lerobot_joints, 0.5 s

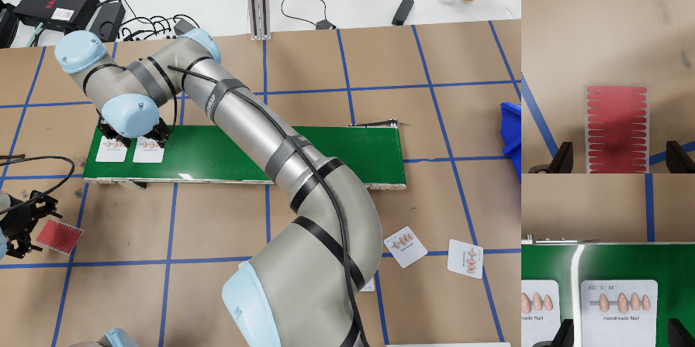R joints 131 -28 29 -91 -91 44, 581 289 98, 0 0 -100, -7 -100 0, 82. L joints -50 -95 -134 -42 90 -29, 384 524 42, 0 0 -100, 93 -36 0, 79. Camera 173 -22 811, 41 4 -91, -2 -100 -5
{"right_j1.pos": 130.6, "right_j2.pos": -27.5, "right_j3.pos": 28.5, "right_j4.pos": -91.4, "right_j5.pos": -90.7, "right_j6.pos": 44.3, "right_grip.pos": 94, "left_j1.pos": -49.6, "left_j2.pos": -94.5, "left_j3.pos": -134.0, "left_j4.pos": -42.4, "left_j5.pos": 89.6, "left_j6.pos": -28.8, "left_grip.pos": 91}

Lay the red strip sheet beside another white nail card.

{"right_j1.pos": 130.6, "right_j2.pos": -27.6, "right_j3.pos": 26.7, "right_j4.pos": -89.5, "right_j5.pos": -90.7, "right_j6.pos": 44.3, "right_grip.pos": 94, "left_j1.pos": -49.6, "left_j2.pos": -94.5, "left_j3.pos": -134.0, "left_j4.pos": -42.4, "left_j5.pos": 89.6, "left_j6.pos": -28.8, "left_grip.pos": 90}
